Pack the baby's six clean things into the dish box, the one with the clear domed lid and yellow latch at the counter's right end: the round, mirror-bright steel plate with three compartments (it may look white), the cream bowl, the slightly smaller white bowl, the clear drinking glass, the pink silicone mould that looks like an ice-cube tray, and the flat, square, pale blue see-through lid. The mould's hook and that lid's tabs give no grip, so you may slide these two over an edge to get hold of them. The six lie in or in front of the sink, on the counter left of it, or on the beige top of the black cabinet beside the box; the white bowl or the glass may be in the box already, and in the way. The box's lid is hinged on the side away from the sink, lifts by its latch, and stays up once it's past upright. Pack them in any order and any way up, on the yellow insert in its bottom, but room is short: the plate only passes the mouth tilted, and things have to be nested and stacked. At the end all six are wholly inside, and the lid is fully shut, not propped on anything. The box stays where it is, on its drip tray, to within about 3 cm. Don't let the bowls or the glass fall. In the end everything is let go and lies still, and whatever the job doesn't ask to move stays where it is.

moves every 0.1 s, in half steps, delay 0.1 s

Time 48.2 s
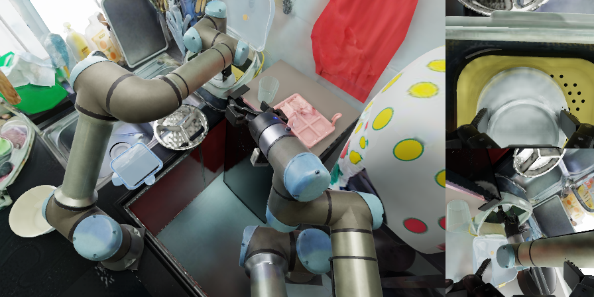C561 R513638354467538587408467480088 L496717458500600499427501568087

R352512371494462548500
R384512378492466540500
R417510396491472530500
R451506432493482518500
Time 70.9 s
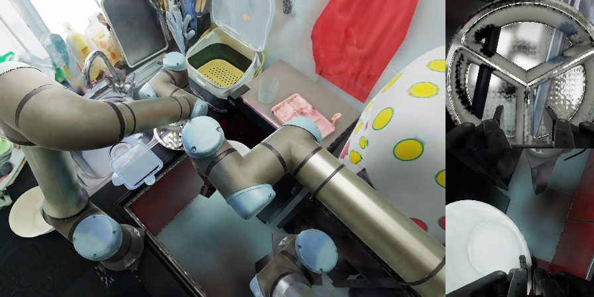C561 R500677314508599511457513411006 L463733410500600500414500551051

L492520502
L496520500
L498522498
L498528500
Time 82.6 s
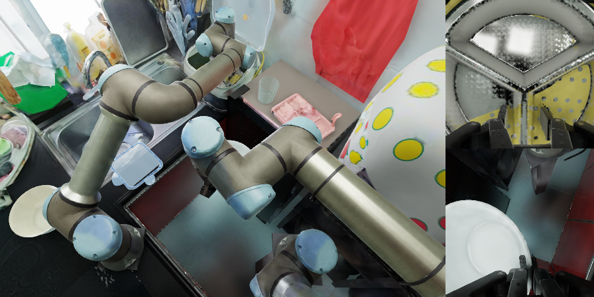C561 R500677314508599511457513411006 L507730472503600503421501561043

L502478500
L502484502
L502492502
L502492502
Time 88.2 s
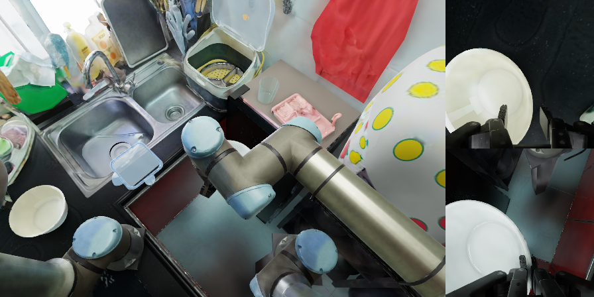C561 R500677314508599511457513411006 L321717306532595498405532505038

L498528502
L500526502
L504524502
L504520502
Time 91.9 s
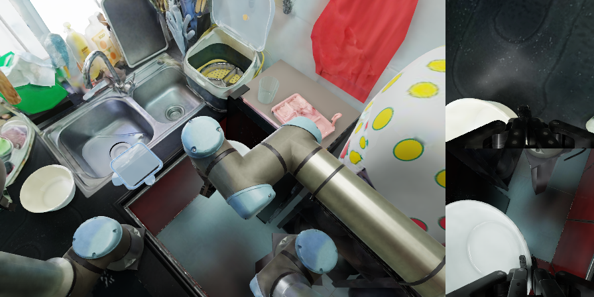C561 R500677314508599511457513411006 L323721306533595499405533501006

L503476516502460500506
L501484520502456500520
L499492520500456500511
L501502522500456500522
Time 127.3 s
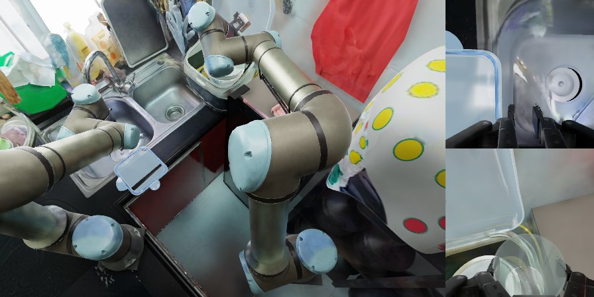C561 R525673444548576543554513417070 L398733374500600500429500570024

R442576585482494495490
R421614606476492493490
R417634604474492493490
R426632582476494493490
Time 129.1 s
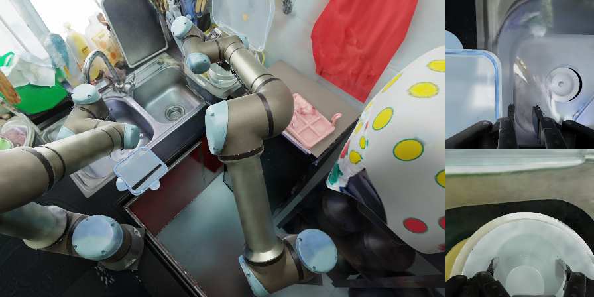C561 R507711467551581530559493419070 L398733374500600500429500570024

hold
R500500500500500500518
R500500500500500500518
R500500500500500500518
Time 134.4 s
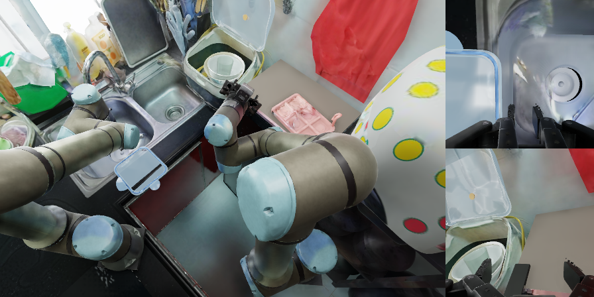C561 R526680405532538587583532455088 L398733374500600500429500570024

R523486439510498498500
R516488455508498498500
R511494471
R505498488
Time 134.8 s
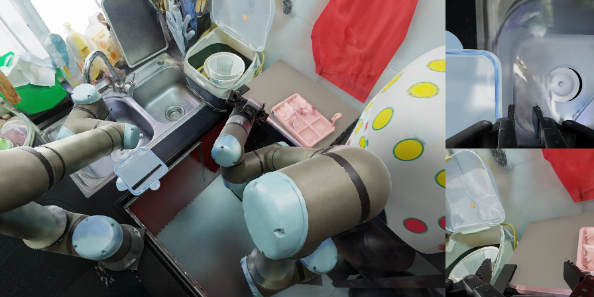C561 R530677394532532590585534458088 L398733374500600500429500570024

R502500496
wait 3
R494504502500498502500
R476516509502494508500
R451530518507488518500
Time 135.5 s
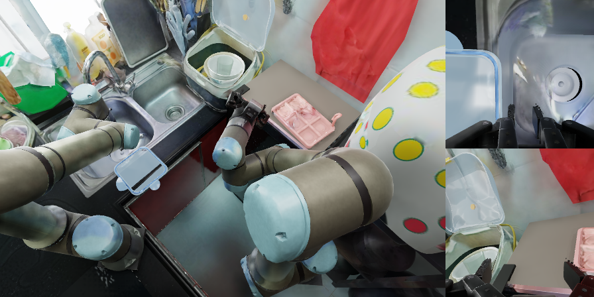C561 R529677394530531590585535460088 L398733374500600500429500570024

R421550526509482528500
R395562527510476536500
R375576522510470542500
R358586511508466548500
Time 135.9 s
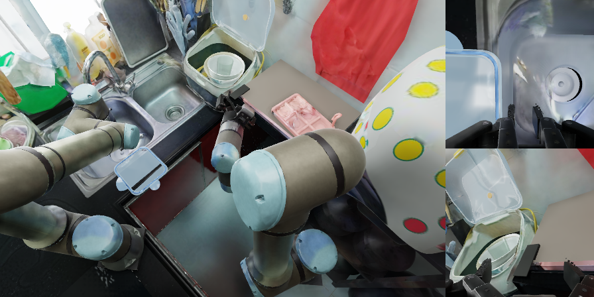C561 R512687398511530595580554474088 L398733374500600500429500570024

R348596495507462552500
R343600476505458556500
R342604454503454556500
R344606430499452556500
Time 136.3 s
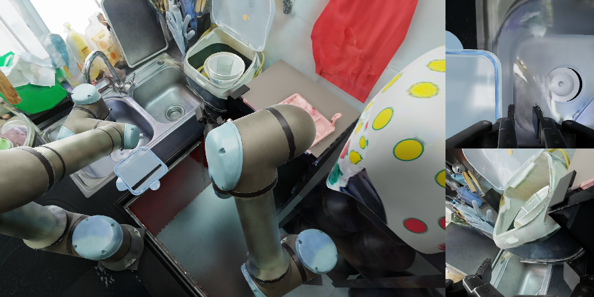C561 R484704395477524594561579495088 L398733374500600500429500570024

R353606405495452554500
R368606382491452553500
R387600365488452549500
R407592354486452543500
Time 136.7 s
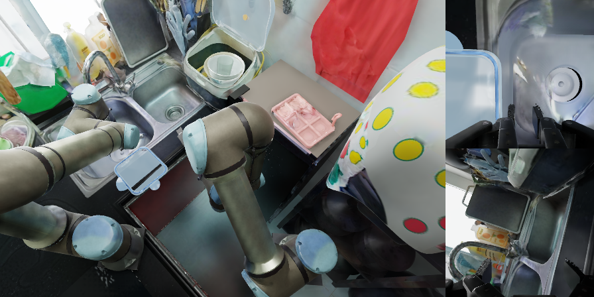C561 R462720379447515583535594505088 L398733374500600500429500570024

R427584349486454537500
R445574351485458531500
R461564362485462527500
R474552381487470521500
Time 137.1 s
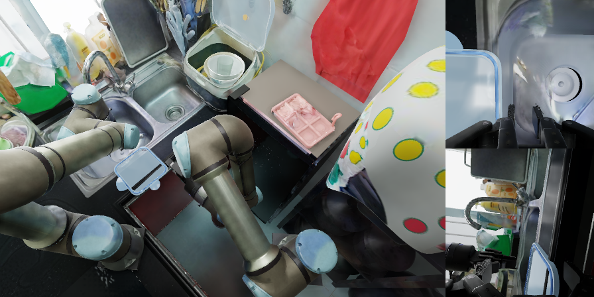C561 R449735352423506564511599503088 L398733374500600500429500570024

R486538409491476514500
R493524440494486508500
R499512474498494504500
R500504494
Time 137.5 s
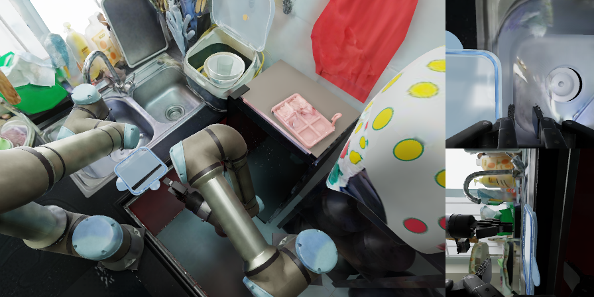C561 R446741337415502552502600499088 L398733374500600500429500570024

hold
hold
hold
R492506508500500500460
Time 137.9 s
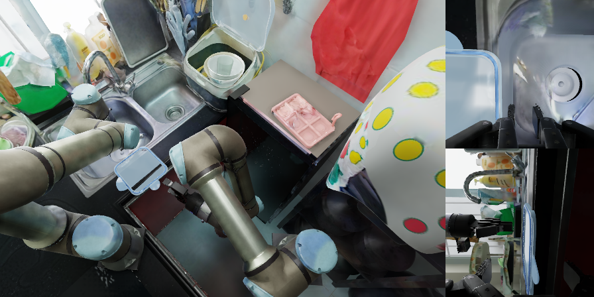C561 R446741337415502553502600499088 L398733374500600500429500570024

R487508519500500500460
R481510525500500502460
R483508525500500502476
R481508527502500504491
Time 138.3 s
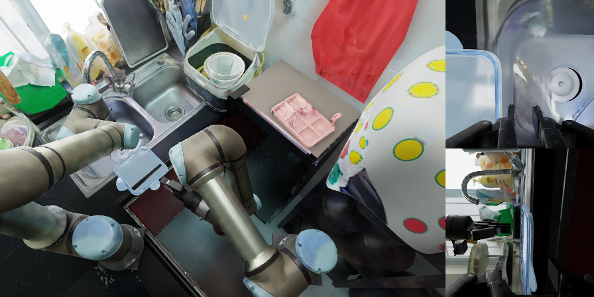C561 R444742340415502553501600499052 L398733374500600500429500570024

R487508519
R485504517500500502493
R483504513498500500493
R477502517500500500494
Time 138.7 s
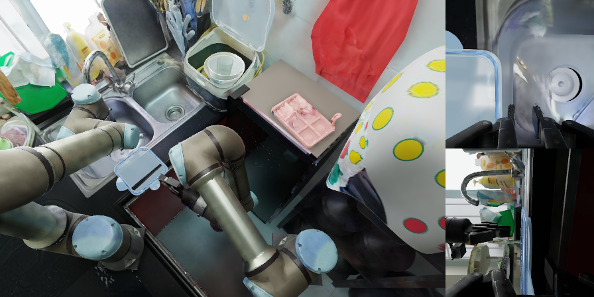C561 R441743343415500553500600500044 L398733374500600500429500570024

R479500515
R485500511
R486498509
R486498509
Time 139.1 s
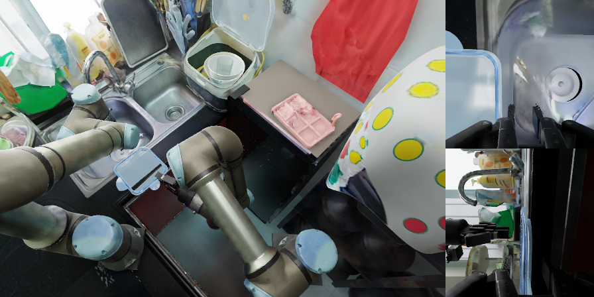C561 R438744346415500553500600500040 L398733374500600500429500570024

R485498511
R488498507
R494498504
hold
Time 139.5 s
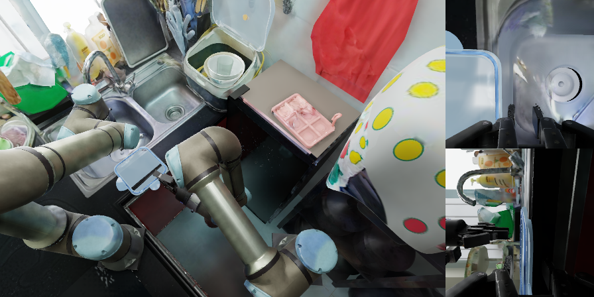C561 R435744347415500553500600500040 L398733374500600500429500570024

R500500500500500500460
R500500500500500500460
R500500500500500500461
R500500500500500500477
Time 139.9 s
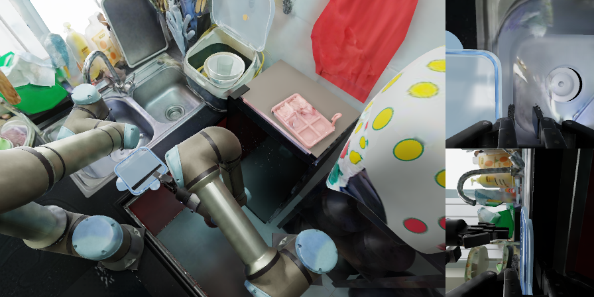C561 R435744347415500553500600500017 L398733374500600500429500570024

R500500500500500500492
R500500500500500500492
R500500500500500500492
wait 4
R502490500
R506482498
R508476496
R508476496
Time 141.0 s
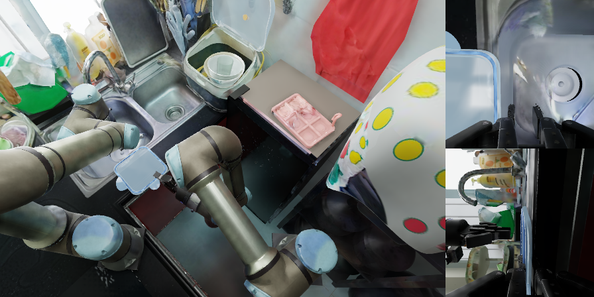C561 R436742347415500553500600500009 L398733374500600500429500570024

R506476496
R506474498
R504482498
R502490500
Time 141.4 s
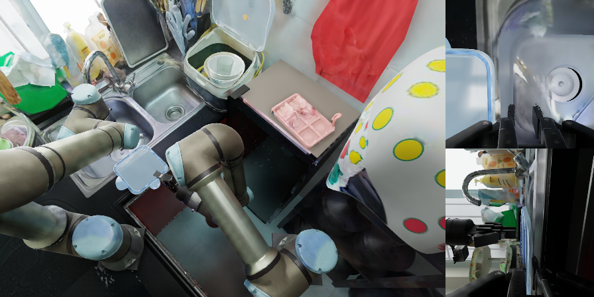C561 R437738346415500553500600500009 L398733374500600500429500570024

hold
hold
R502490498
R512468491494504496492
R527438481486508493492
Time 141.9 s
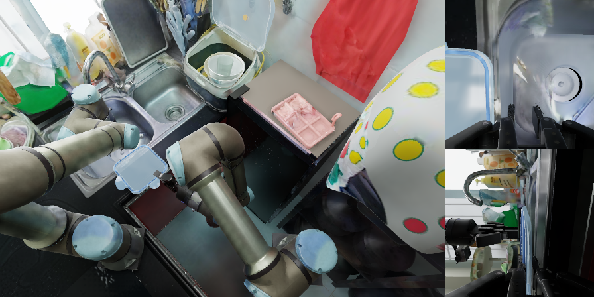C561 R438736346415501553501600499009 L398733374500600500429500570024

R544414466479514489492
R560404451477516487492
R573408438479516485492
R579422434481514483492
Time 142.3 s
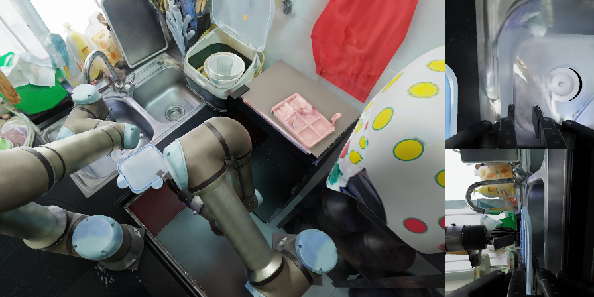C561 R446722339420513559507599487009 L398733374500600500429500570024

R571442440485512487492
R550464459490508491492
R525484481494504496492
R506496496
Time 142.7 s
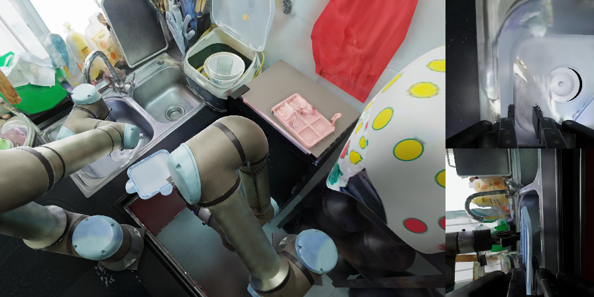C561 R457712330426525562514597478009 L398733374500600500429500570024

hold
hold
hold
R501498522502506500492
R508494582508520498492
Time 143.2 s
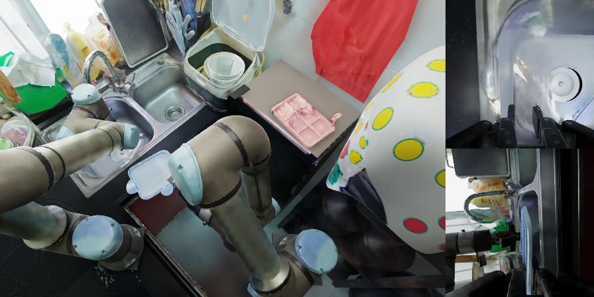C561 R458712330426525563514596477009 L398733374500600500429500570024

R520480665516538495492
R542458738522556491492
R570426779524568491492
R598396784523574489492
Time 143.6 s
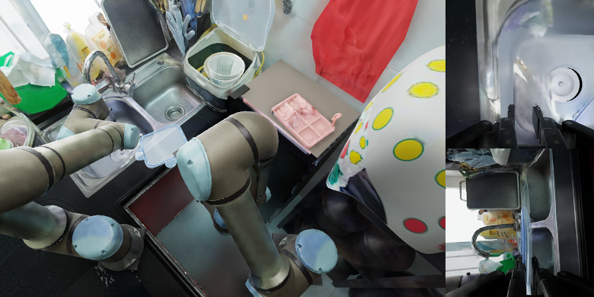C561 R464705367450520585512598484009 L398733374500600500429500570024

R573424679514548493492
R584410656512546491492
R593400644512548493492
R616370665516556491492
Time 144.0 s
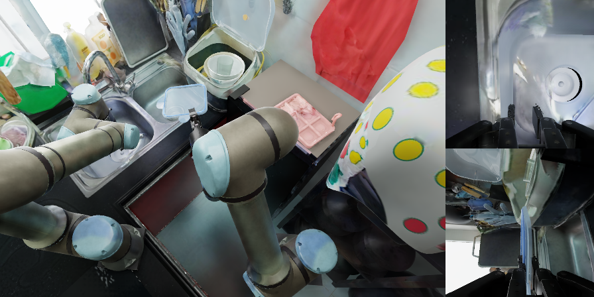C561 R480688402483513598513599489009 L398733374500600500429500570024

R581414598508536496492
R540458542502516498492
R510490509
hold
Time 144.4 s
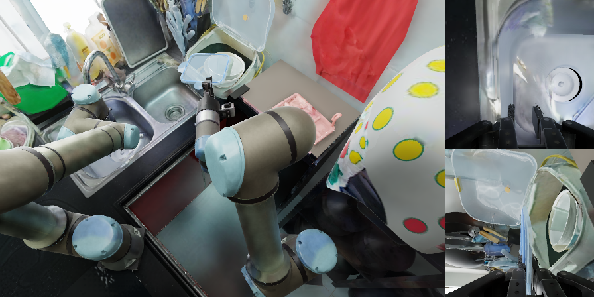C561 R491677414499510600513599491009 L398733374500600500429500570024

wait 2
R500502506
R501508524494504504492
R504518550487512511492
R510526572479518517492
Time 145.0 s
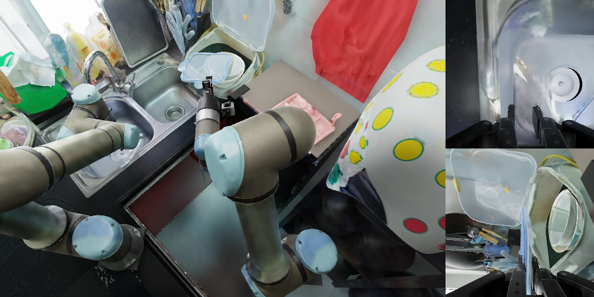C561 R491677417500511599511599489009 L398733374500600500429500570024

R514528585477524521492
R520528589475528521492
R522526589477532521492
R528520581479532519492
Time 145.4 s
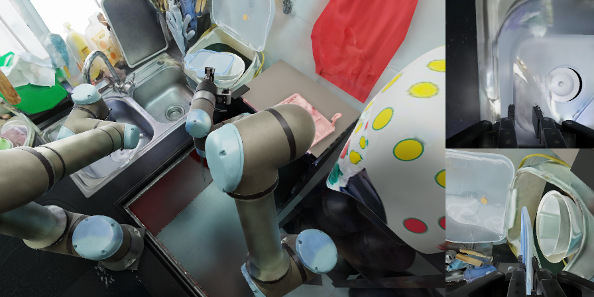C561 R494682433515528595494596472009 L398733374500600500429500570024

R528514573481530517492
R527508559485526515492
R522506543489522511492
R515506525494514506492
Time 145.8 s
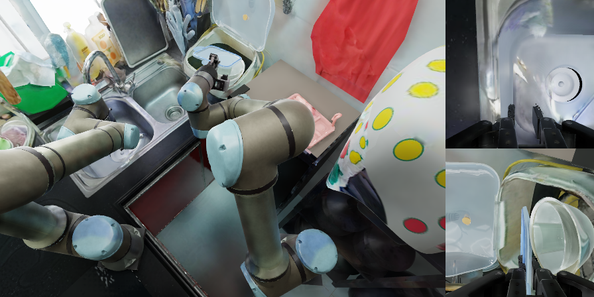C561 R498684444526539589481592466009 L398733374500600500429500570024

R509504512496508502492
R504504504
hold
hold
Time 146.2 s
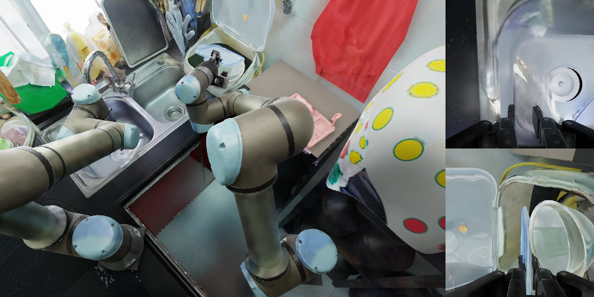C561 R499684446529541586477591465009 L398733374500600500429500570024

hold
R502512506
R504524510498500502492
R507532514
R505524512
R502514506
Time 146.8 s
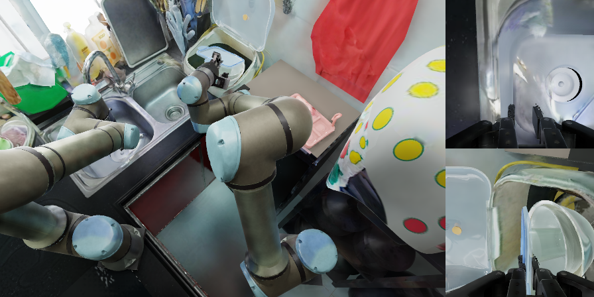C561 R500688448529542586476590464009 L398733374500600500429500570024

R500504504
R500502500498500500523
R500502500498500500523
R500502500498500500523
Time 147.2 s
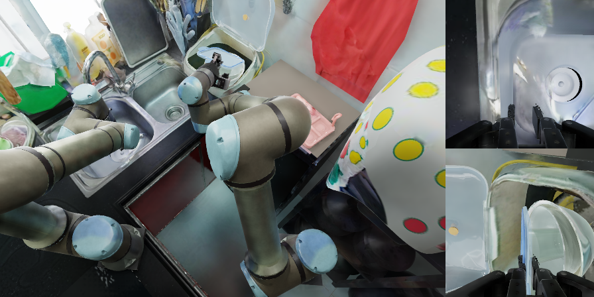C561 R500689448529542586476590464014 L398733374500600500429500570024

R500498502500500500513
hold
hold
hold
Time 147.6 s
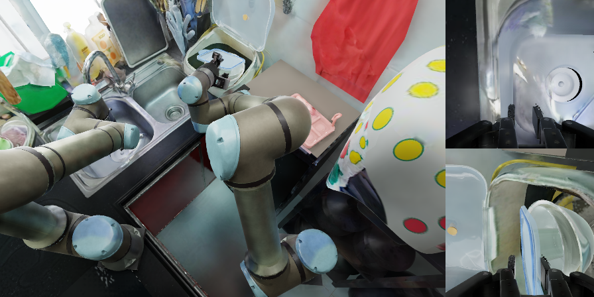C561 R500689448529543586476590463032 L398733374500600500429500570024

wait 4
R500510498488500509500
R500520498477500515500
R500524496469500522500
R500524498469500522500
R498516490475500517500
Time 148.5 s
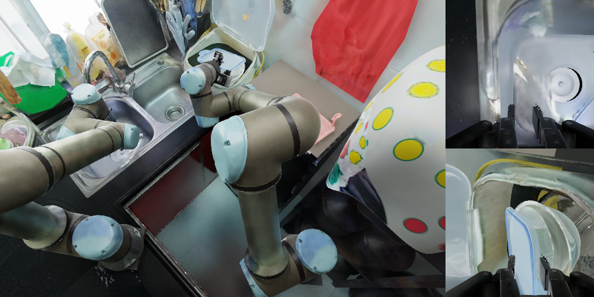C561 R500693448524559577467579449032 L398733374500600500429500570024

R493510482483500513500
R493502484492500506500
R495500484
R495498484
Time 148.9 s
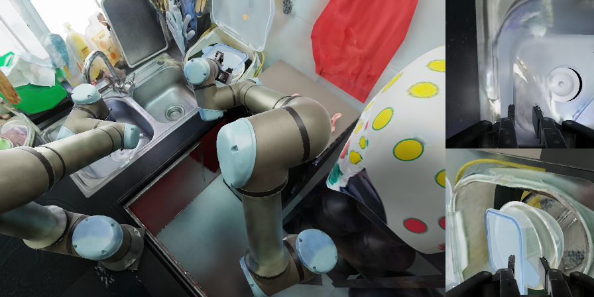C561 R499694446520566572463573443032 L398733374500600500429500570024

R495498480
R493492480
R493486480
R493476484
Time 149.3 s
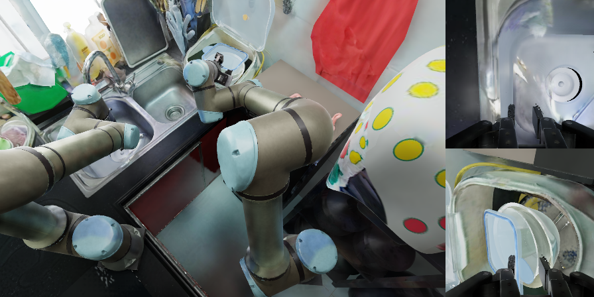C561 R498693442520566572462573443032 L398733374500600500429500570024

R495472488
R498468490
R496472492
R498484496
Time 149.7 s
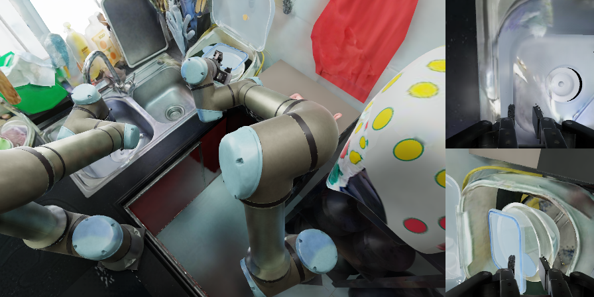C561 R498689441520566572463573443032 L398733374500600500429500570024

R498494500
hold
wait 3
R494494492498498500500
R479476477496494502500
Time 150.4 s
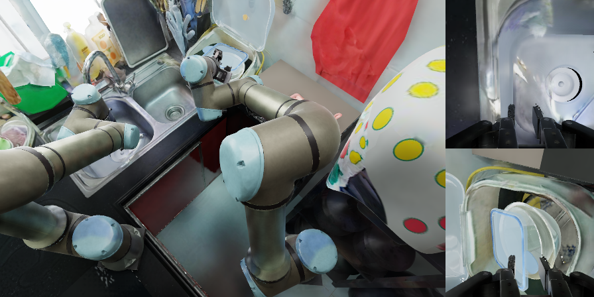C561 R497687440520566572463573443032 L398733374500600500429500570024

R458450450494486506500
R436426419493480512500
R422408386491474516500
R413392352487470519500
